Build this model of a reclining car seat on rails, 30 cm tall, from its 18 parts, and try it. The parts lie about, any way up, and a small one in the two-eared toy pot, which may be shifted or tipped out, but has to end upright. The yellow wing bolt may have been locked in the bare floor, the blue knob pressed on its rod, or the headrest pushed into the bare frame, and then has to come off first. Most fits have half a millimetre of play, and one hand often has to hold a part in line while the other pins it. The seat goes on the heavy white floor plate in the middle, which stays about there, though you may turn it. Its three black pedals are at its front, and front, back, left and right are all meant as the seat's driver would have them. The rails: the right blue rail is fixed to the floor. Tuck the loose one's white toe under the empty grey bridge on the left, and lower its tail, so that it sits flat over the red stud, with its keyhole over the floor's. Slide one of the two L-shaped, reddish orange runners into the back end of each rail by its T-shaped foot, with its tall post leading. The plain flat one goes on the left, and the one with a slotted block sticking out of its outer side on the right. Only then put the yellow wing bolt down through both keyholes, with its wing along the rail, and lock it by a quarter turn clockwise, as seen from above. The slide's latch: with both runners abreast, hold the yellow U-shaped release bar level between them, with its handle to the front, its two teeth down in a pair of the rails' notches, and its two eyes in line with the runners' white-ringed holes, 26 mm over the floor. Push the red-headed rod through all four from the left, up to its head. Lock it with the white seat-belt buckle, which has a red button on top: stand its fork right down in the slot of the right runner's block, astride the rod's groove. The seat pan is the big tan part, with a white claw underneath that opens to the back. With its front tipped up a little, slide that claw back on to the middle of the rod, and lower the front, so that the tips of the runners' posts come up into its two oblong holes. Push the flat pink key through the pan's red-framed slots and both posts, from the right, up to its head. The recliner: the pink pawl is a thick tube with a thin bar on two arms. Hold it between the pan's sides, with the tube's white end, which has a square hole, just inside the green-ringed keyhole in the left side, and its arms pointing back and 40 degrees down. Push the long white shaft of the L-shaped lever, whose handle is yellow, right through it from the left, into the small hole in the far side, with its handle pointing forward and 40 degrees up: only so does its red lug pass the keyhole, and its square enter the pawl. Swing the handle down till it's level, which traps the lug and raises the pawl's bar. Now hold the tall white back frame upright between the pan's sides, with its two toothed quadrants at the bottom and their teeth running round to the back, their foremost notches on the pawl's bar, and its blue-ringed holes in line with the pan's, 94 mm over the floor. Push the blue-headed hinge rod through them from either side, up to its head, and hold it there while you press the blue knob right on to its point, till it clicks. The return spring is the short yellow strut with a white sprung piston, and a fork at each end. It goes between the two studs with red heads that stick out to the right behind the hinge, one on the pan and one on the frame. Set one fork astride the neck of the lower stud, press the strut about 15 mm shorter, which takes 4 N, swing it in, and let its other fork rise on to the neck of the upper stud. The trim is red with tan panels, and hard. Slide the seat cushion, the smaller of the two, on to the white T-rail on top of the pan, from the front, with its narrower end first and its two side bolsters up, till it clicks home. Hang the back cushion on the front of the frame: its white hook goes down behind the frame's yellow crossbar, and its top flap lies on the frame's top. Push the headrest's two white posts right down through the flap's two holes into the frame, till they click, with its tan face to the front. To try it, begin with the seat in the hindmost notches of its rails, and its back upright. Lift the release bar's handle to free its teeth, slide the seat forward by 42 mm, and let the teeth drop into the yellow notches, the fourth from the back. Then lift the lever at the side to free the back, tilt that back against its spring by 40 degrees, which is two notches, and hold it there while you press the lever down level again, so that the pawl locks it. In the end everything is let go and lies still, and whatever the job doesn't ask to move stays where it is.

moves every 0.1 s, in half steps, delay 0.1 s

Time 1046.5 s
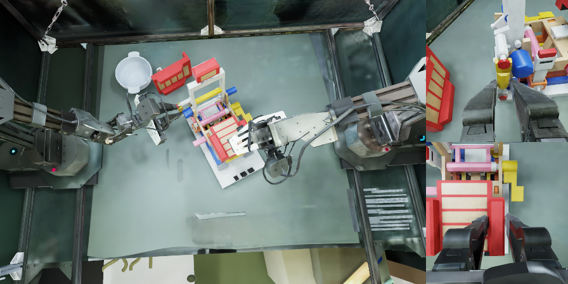C575 R519681311486594531589499545020 L472695331581539544545509411014

L498496496
L498496496
hold
hold
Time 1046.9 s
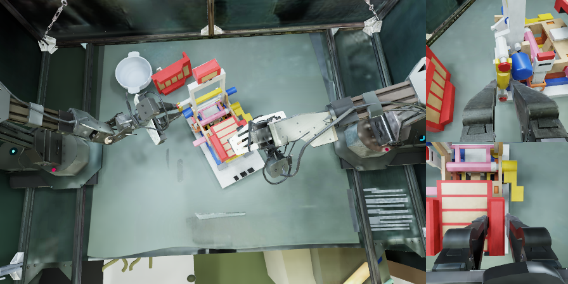C575 R519681311486594531589499545020 L472694331581539544545509411014

hold
hold
hold
hold
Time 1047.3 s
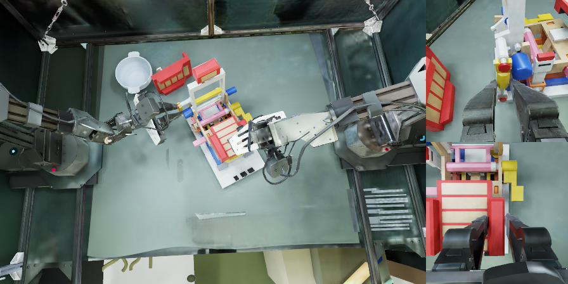C575 R519681311486594531589499545020 L472694331580539544545508411014

L500498498
L500496500
L500494500
L502492500
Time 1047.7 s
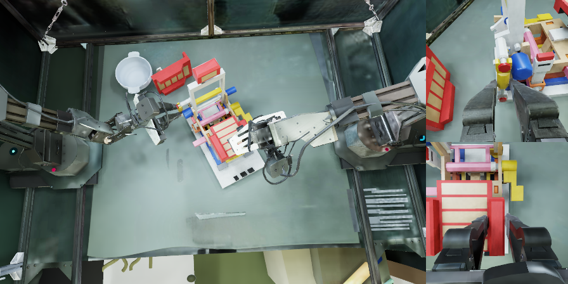C575 R519681311486594531589499545020 L472693331580540544545508411014

L502494500
L502496502
L502496502
L502496502
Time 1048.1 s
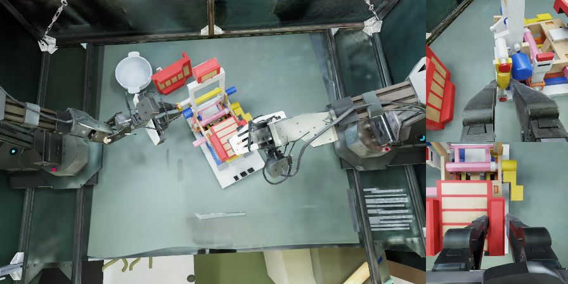C575 R519681311486594531589499545020 L471693331580541544545508411014

L502496502
L502494500
L502496502
L502494502
L502494502
L502496502
L502496502
L502496502
L502496502
L502496502
L502496502
L502496502
L502496502
L502496502500500498514
L502496502500498498506
L502496502
L504494504
L504494504
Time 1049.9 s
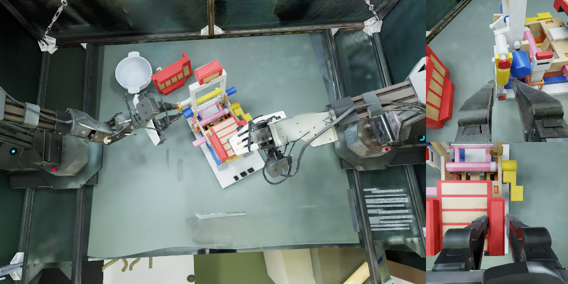C575 R519681311486594531589499545020 L471694330580541544545508411020

L504492504
L502494504
L502494504
L504492504
L504494504
L504492504
L504492504
L504492504
L504494504
L504494504
L504492504
L504492504
L504492504
L504492504
L504492504
R498504502 L502492502
R498506506 L500490502
R495510510 L494486498
R495512512 L486484493
R495516514502500500490 L473484488
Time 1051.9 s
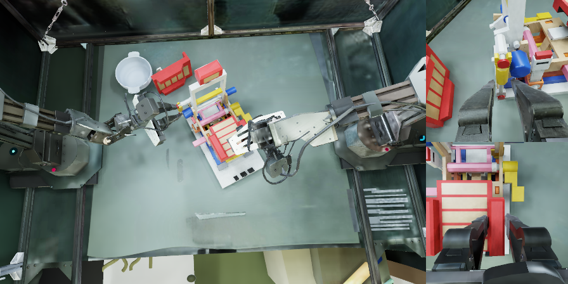C575 R518681311485594530589500545020 L470693329580541544545508411020

R497520514 L467484486
R497524514 L467482482500502496500
R501526514 L471480480500504496500
R503520512 L488478465496514494500
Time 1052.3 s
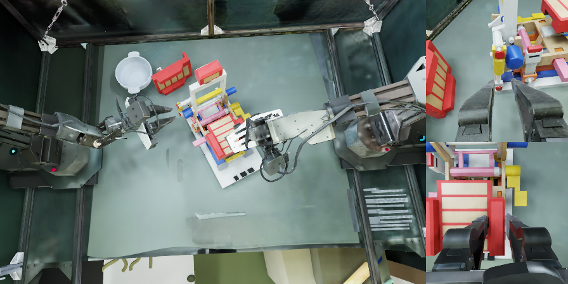C575 R516682313483594531589502545020 L465690326581540543544507410020

R505518508 L505474452493522492500
R508518504 L515472445491528491500
R508516504 L515476447490530493500
R506510504 L513478455494526496500
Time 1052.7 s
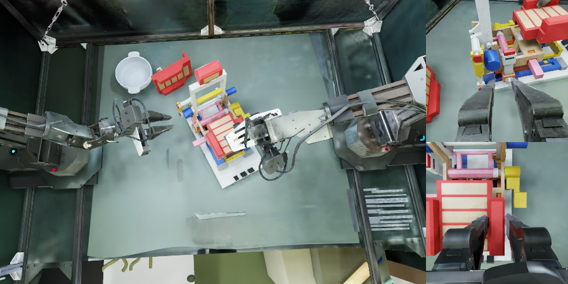C575 R516683314484594531589501545020 L467686316588539526528500404020

R504510502 L507484478498516496500
R504510504 L505486482500512498500
R504510502 L503486484500512498500
R504508502 L503486482498512500500
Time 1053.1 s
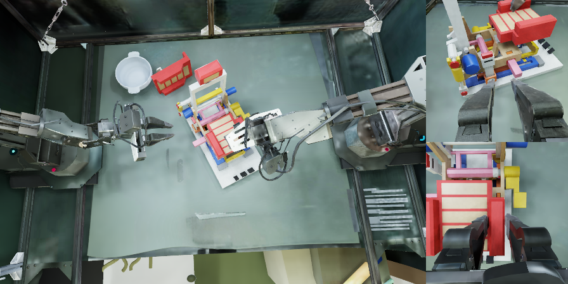C575 R516684314484594531589500545020 L468685310590540516518498402020

R504508502 L503484486498512500500
R504508502 L505486490500510498500
R504508502 L508482495502508496500
R504508502 L506482494502506498500
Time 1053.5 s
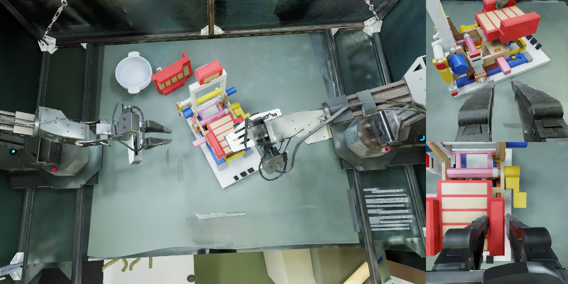C575 R517684314484594531589500545020 L467685306590542508510498401020

R504506502 L504480494502508498500
R502504502 L506482496
R502504500 L508482502
R502504502 L510484507
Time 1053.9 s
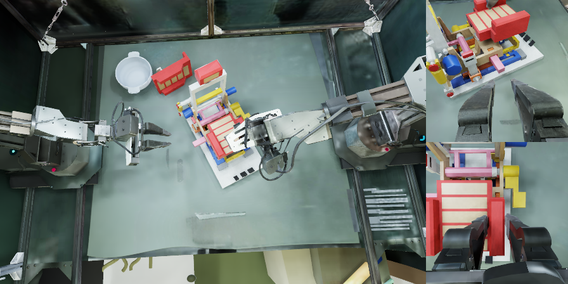C575 R517684314485594531589500545020 L466685305590544505506499400020

L512482507
L510484507
L510484507
L510484507
L509484509
L512484507
L512484507
L512484507
L511484509
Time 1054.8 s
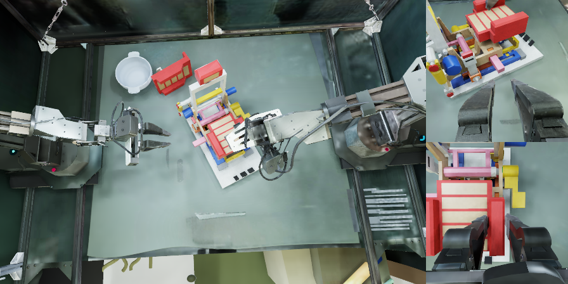C575 R517685314485594531589499545020 L466685305590544505506499400020

L512484507
L512484507
L510486507
L511484509
R498504504 L511484509
R498508504 L510486507
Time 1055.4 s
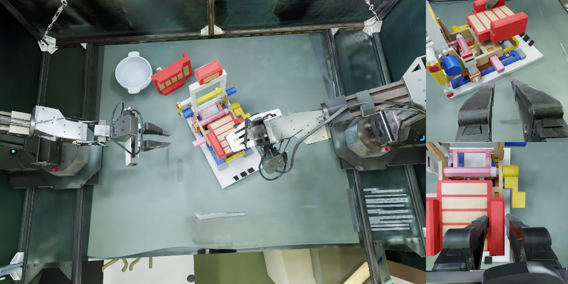C575 R517685314485594531589499545020 L466685305590544504505499400020

R496512506 L509486509
R496514508 L512484507
R498514508 L511484509
R498512508 L512484507
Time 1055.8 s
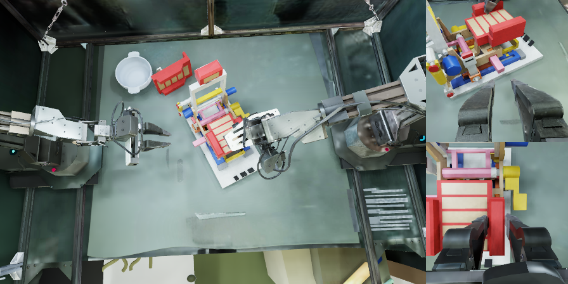C575 R516687315485594531589499545020 L466685305590544504505499400020

R498510506 L509486509
R498510504 L509486509
R498510502 L509486509
R500510502 L509486509
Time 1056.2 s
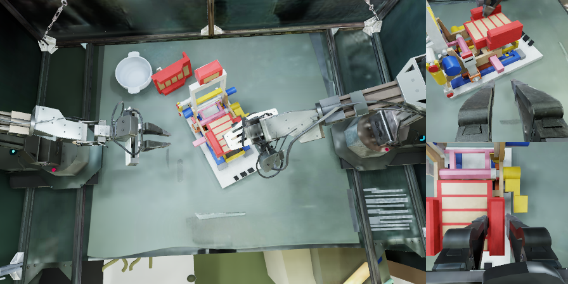C575 R516689316485594531589499545020 L466684304590544504505499400020

R500508502 L511484509
R500508502 L511484509
R500506500 L509486509
L511484509
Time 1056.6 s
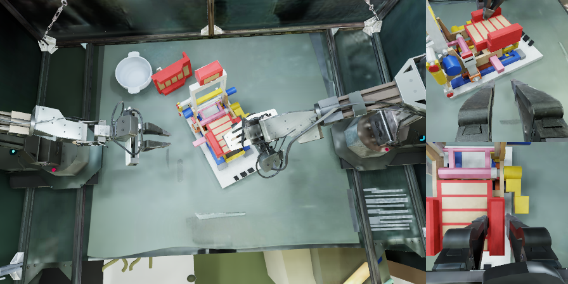C575 R516690316485594531589499546020 L466684305590544504505499400020

L511484509
L510486507
L510486507
L509486509
L511484509
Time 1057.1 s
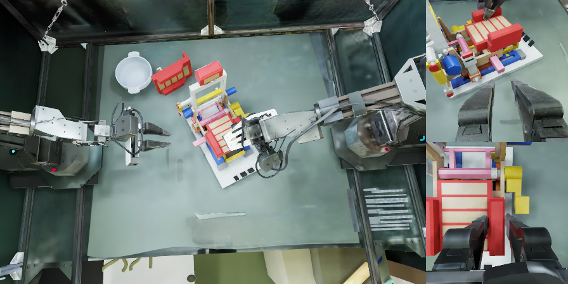C575 R516690316485594531589499546020 L466684305590544504506499400020

L511484509
L509486509
L510486507
L509484509
L509486509
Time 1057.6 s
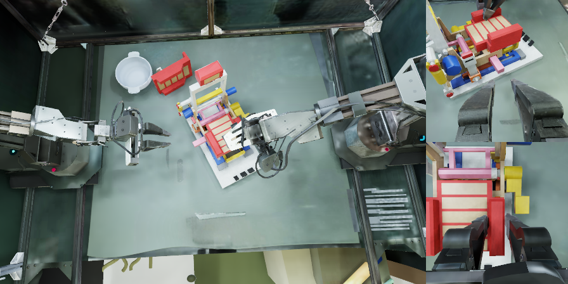C575 R516690316485594531589500545020 L466684305590544504506499400020

L509486509
L510486507
L511484509
L511484509
R500500504 L511484509
R498500508 L509486509
R495500510 L510486507
R495500514 L509486509
R495502518 L511484509
R493502522 L509486509
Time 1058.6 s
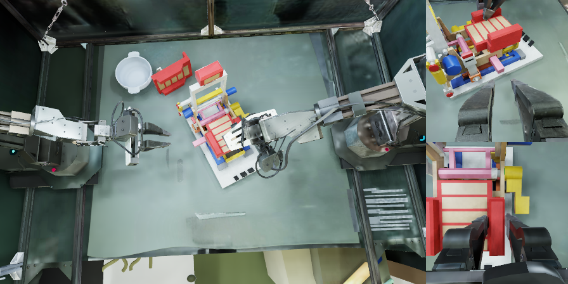C575 R515690316484594531589500546020 L466684305590544504505499400020

R493500522 L509486509
R491500523 L510486507
R491500523 L512484507
R492502526 L509486509
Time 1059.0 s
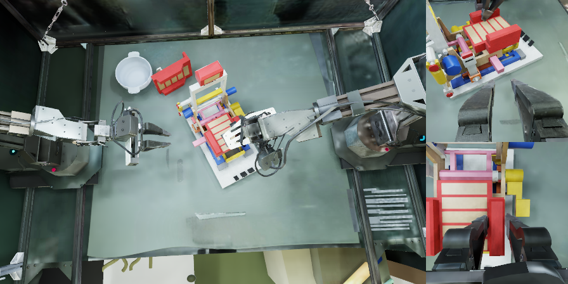C575 R515690317484594531589500546020 L466684305590544504506498400020

R493502524 L511484509
R495502522 L509486509
R495502522 L511484509
R495500520 L509486509
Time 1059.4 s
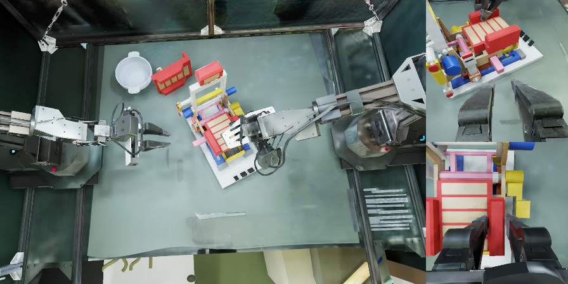C575 R514690317484594531588500547020 L466684305590544504505499400020

R495502522 L510486507
R495500522 L509486509
R495500520 L511484509
R495500520 L510486507
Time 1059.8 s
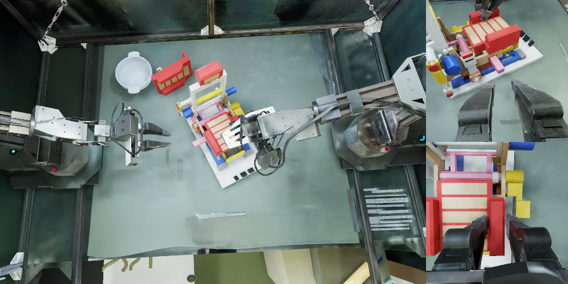C575 R514690317484594531588500547020 L466684305590544504506499400020

R495500522 L509484509
R495500520 L509486509
R495500520 L509486509
R495500520 L509486509
R495500522 L512484507
R495500522 L510486507
R495500520 L511484509
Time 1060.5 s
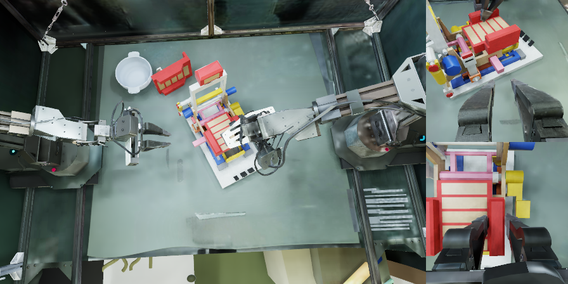C575 R514690317484594531588500547020 L466684305590544504506498400020

R495500520 L509486509
R495500522 L510486507
R495500522 L510486507
R495502520 L512484507
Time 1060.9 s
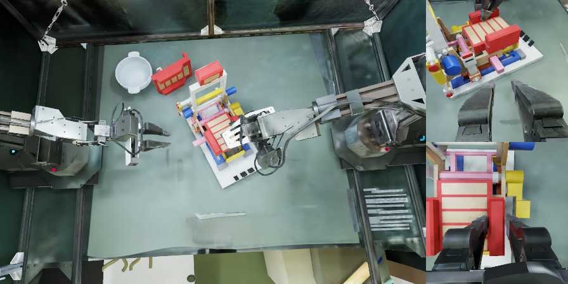C575 R514690317484594531588500547020 L466684305590544504506498400020

R495500520 L509486509
R495500520 L509486509
R497502520 L512484507
R497502518 L509486509
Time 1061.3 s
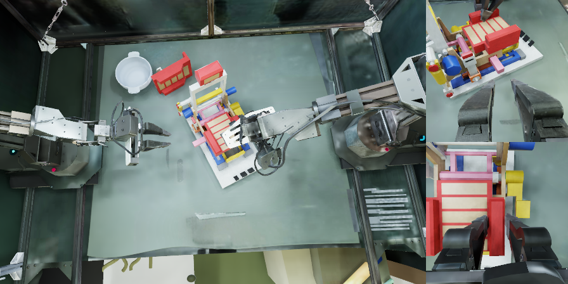C575 R514690317484594531588500547020 L466684305590544504506499400020

R499504514 L510486507
R501504512500504502490 L510486507
R501506508 L510486507
R504506506 L509486509
R504508504 L509486509
R504508502 L509486509
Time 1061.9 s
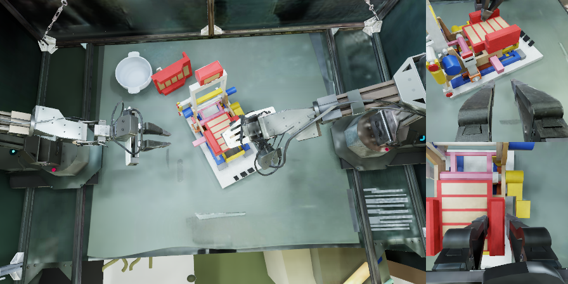C575 R515690317483594531589501546020 L466684305590544504506499400020

R506508502 L511484509
R504508504 L509486509
R504508502 L512484507
R506508504 L510486507
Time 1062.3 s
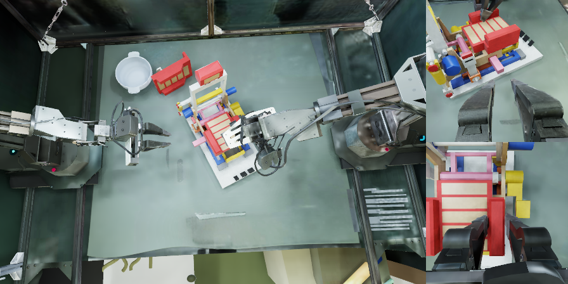C575 R515690317483594531589501546020 L466684305590544504505499400020

R504508502 L509486509
R504506502 L510486507
R504508504 L512484507
R504508504 L510486507
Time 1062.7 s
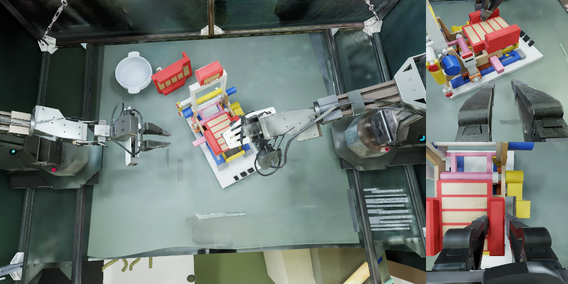C575 R515690317483594531589501546020 L466684305590544505506498400020

R504508504 L509486509
R504506502 L509486509
R504508504 L510486507
R504508504 L510486507
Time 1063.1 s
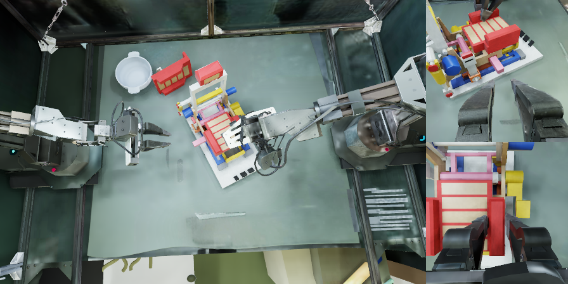C575 R515690317483594531589501546020 L466684305590544504505499400020

R506510502 L509484509
R504508504 L510486507
R504508504 L511484509
R506508504 L512484507
R506506502 L512484507
R508506500 L510486507
R510506503 L510484507
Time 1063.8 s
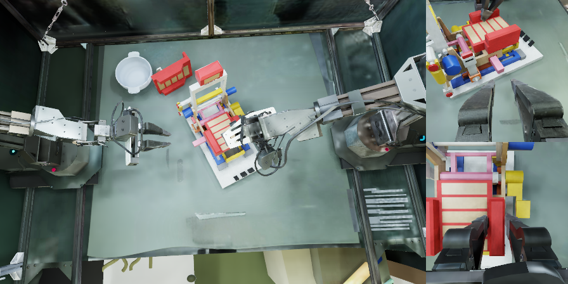C575 R515690317483593531589501546020 L466684305590544504506498400020

R508506504 L509486509
R506506504 L509486509
R505506508 L512484507
R505506510 L512484507
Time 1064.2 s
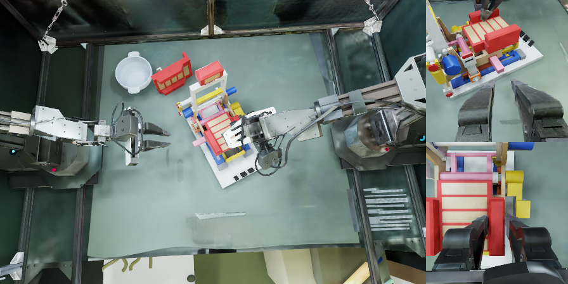C575 R515690317482593531589501546020 L466684305590544504505499400020

R503506512 L510486507
R501506514 L510486507
R501506516 L511484509
R501508520 L509486509
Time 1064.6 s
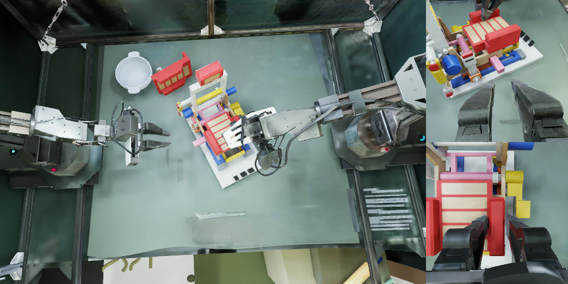C575 R515690317482593531589501546020 L466684305590544505506498400020

R499506520 L510484507
R499504522 L512484507
R501506520 L509486509
R499506520 L509486509
